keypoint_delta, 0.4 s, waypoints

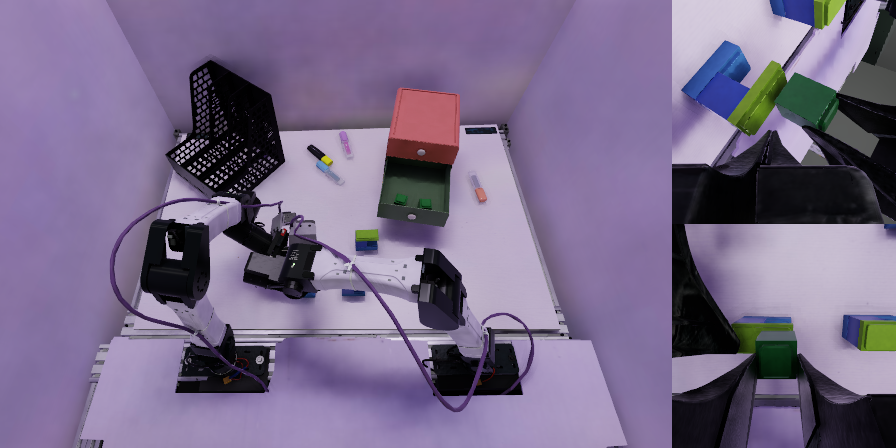R -94 832 357, 0 78 62, 100 0 1, 31. L -135 859 371, 77 57 -27, 55 -82 -18, 0. Camera 952, -2 86 52, 100 2 0

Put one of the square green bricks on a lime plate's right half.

R499504503514499502487500501 L500500500
